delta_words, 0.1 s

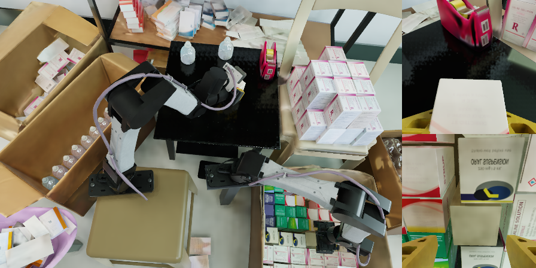R 498 1168 88, -1 100 1, -6 1 -100, 59. L 147 830 559, 65 49 58, 67 0 -74, 38. Camera 1202, 3 91 41, 100 -3 0

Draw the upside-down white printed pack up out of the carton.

R tipaway 0 open 1 L left 1 down 10 near 1 tipleft 1 close 4
